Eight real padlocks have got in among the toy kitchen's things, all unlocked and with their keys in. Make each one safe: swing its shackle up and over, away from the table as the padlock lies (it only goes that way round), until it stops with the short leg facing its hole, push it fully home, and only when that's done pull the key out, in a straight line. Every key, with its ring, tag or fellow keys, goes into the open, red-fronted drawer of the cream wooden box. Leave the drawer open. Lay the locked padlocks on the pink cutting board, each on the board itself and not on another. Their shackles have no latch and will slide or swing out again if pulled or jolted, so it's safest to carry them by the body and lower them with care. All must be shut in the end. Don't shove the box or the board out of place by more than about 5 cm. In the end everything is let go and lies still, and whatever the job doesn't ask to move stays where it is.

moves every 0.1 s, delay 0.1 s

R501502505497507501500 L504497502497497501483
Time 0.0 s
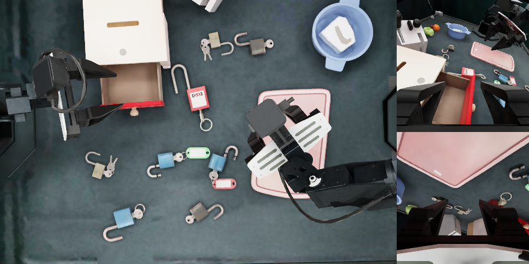C591 R537700257478585548421513440055 L469688269592538514476524594055

R502503510494514502500 L509494505494495503483
R504507523489531505500 L519485507487490505490
R505508531484544508500 L526478508482486506500
R504507536481553510500 L528472503475483509500
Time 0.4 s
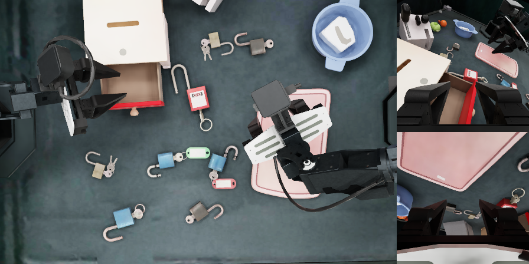C591 R539702262487589544408506460055 L472686272588544518465534587039

R504507537480558511500 L529466499471480510500
R503505536481560511500 L525462489469480511500
R502503535482559511500 L520460482470481512500
R500501535482559511500 L513458473470483513500
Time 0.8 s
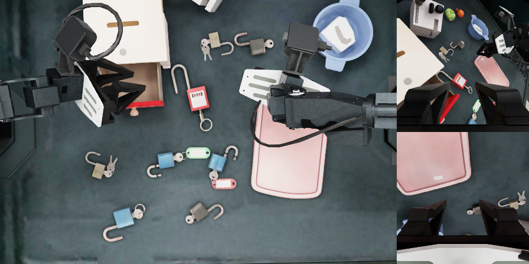C591 R541706278503597523409493541055 L481674271575563519438559552039

R500499537482560511500 L508456466470483514500
R498496537483558510500 L501459463473487513500
R498495536484555510500 L496461463477489513500
R497494527488540508500 L496469472484493509500
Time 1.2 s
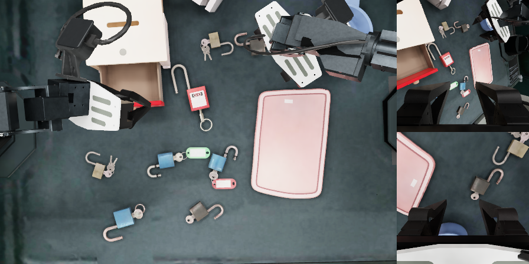C591 R541706291501600503453498588055 L482663262563578508423561518039

R497494519492527506500 L496476479490497506500
R494495508496513504500 L499486489495499502500
R494496502498505502500 L501491494
R494496500 L502493497
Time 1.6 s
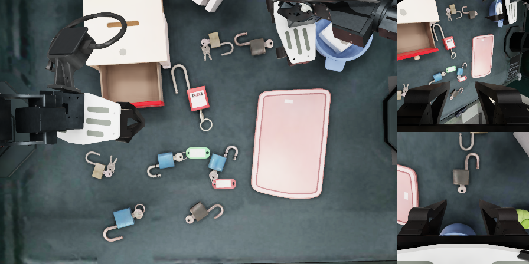C591 R542706298495600494482505598055 L481657256556583501418556506039

R495496500 L502493498
R496495500 L502494498
R496496500 L502494498
R497497500 L501495498
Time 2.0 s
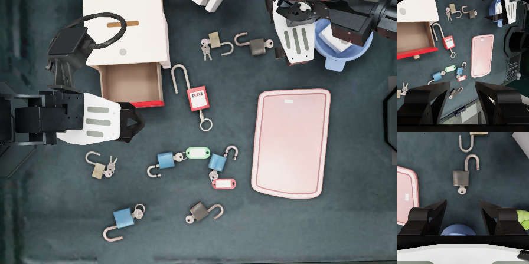C591 R541705298495600493483506598055 L481656256557582501418557506039

R498497500 L501497499
hold
hold
hold
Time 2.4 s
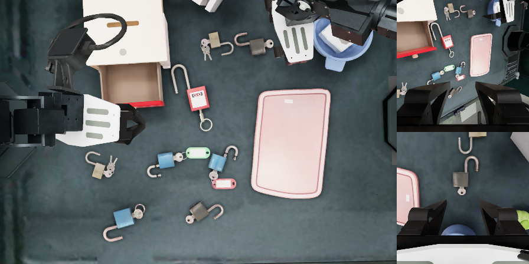C591 R541705298495600493483506598055 L481655255557582500418557506039

hold
R496501498501500497500
R492503496502500492500
R486509493504499484500
R482514491507497479500
R485518492508497481500
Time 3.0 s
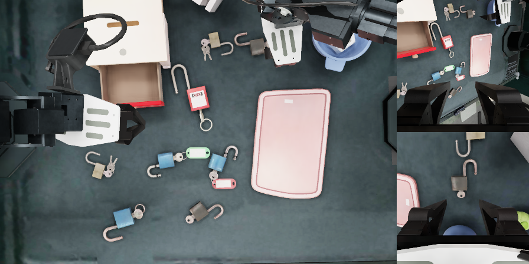C591 R537707297506600497486504599055 L481655255557582501418557506039

R490520494507497485500
R497519498505498492500
R502518500502499496500
R504515501
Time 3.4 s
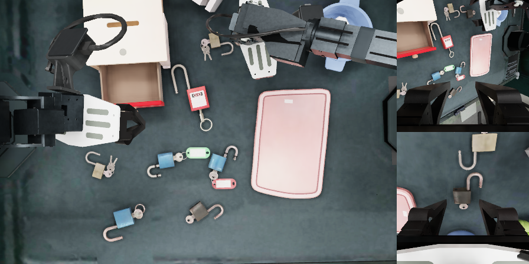C591 R534713295521598504484499599055 L481655255557582500418557506039

R506515499
R507513499
R506512498
R506509499
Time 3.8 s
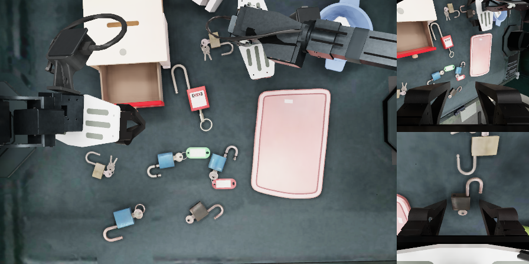C591 R534717295521598505484499599055 L481655255557582500418557506039

R505507498
R507507499
R506506499
R506506499
R506506499
R506506499
R506506498
R506506499
R506506499
R506506499
R506506499
R506506499
R506506498
R506506499
R506502499500499498460 L503498503
R506499499500499498460 L506497504500499500500
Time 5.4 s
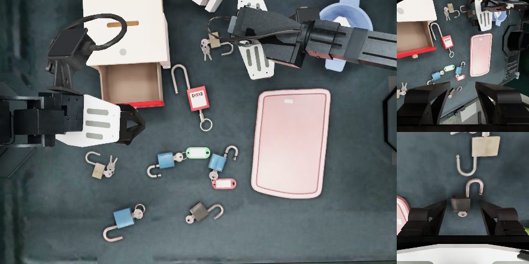C591 R534717295521598505484498599042 L482655255557582500418557507039

R506500498500500498460 L513496509499497499500
R506501499500500498470 L517495514498495499500
R504500499500499499470 L523495520498493498500
R505500499500499499470 L528495523498492497500
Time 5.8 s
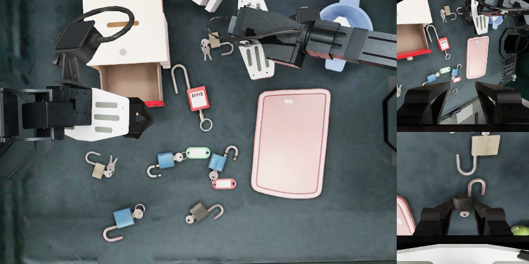C591 R534717295521598505484498599031 L486654258558581501419558503039

R504495499 L530499523498493497500
R504490498 L530504521497493497500
R498478495500499503490 L525508516498495498500
R491467492500499508490 L521510512499496498500
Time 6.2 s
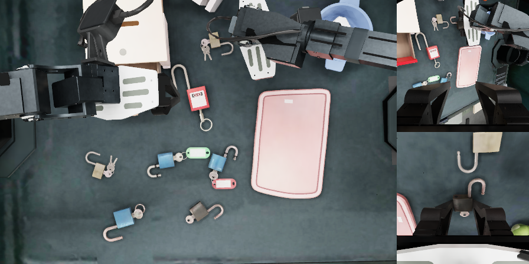C591 R535716295523597505485499599031 L495654265560580504420560496039

R478460481501499517490 L515510508
R469458473501499524490 L511508505
R462456463500499530490 L506504504
R461455459499500533490 L504502504
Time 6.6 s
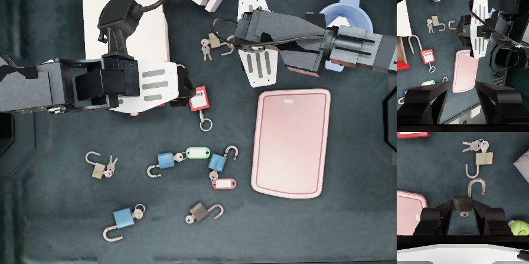C591 R526702287497600504486495599031 L500657267561579505421561494039

R463452456497501535490 L502501503
R466450455496502535490 L501499503
R472448459495502533490 L501499503
R478450461494502531490 L500499503
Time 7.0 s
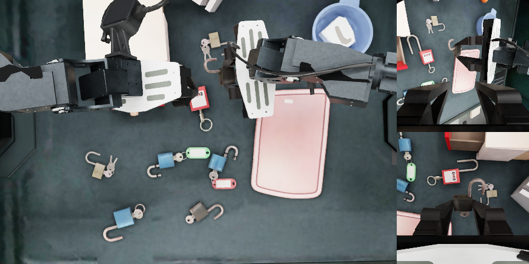C591 R515686274462592501490495599031 L501658268561579505421561494039

R486462472495502523490 L500500503
R491473480496501516490 L500499502
R496487489498500508490
R499495494499500503490
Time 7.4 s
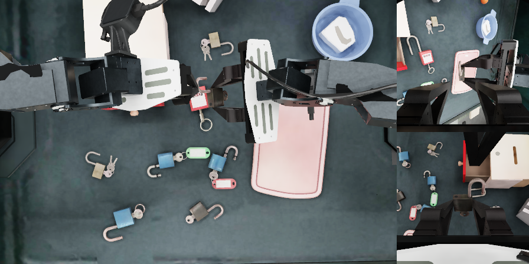C591 R510673265439579497493499600031 L501658268561579505421561494039

R500498496
R500500497
R500499497
R500499497
